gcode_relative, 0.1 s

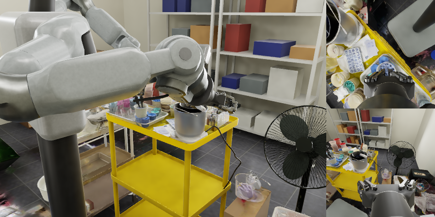R 297 -447 274, 76 31 -57, 40 -92 3, 89. L 426 113 102, 15 -8 -98, -83 52 -17, 11. Camera -266 -900 536, 60 73 -34, 77 -63 0

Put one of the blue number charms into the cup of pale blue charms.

T2 G91 G1 X5.3 Y-4.4 Z11.5 A-0.1 B1.9 C-3.2 S20.2
